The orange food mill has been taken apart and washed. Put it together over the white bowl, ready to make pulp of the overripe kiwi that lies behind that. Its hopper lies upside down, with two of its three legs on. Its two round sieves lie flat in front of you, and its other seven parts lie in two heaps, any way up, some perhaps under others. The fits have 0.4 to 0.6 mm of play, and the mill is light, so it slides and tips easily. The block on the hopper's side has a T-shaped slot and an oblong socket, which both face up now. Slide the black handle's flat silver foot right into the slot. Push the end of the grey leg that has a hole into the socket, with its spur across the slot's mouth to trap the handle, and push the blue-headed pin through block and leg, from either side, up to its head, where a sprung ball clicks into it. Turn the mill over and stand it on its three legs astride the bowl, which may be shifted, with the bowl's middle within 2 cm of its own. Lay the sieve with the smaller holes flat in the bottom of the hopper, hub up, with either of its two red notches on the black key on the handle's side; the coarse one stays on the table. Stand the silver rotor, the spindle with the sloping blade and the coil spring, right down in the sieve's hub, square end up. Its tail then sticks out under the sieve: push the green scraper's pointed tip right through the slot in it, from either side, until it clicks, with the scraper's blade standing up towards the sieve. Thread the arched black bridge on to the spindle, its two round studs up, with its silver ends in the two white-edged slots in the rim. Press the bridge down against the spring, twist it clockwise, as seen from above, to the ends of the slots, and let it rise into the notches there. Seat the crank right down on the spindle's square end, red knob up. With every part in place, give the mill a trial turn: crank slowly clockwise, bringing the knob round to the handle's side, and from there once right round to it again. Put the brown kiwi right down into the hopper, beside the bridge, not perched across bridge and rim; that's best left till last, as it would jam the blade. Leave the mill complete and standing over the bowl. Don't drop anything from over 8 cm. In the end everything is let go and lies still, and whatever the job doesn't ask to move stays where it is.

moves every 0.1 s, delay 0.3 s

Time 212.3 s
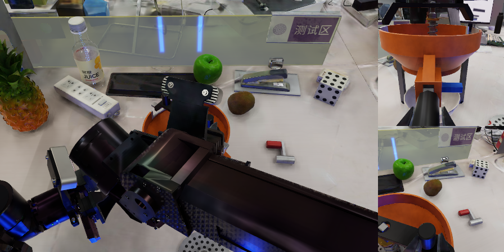C550 R510597330540536584591492460013 L476621324588497547547501412020

R499499500500498500490
R499498500500499500490
R499497501500501500490
R500496501
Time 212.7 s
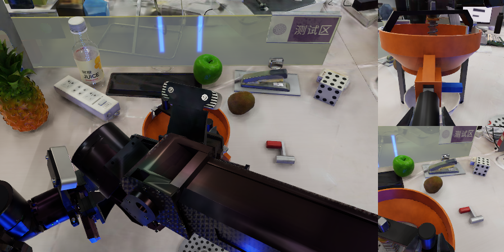C550 R510599330540537584591491460013 L477621324588497547547501412020

R500498501501503500490
R499499502
R498500503502501500490
R499501502503499502490
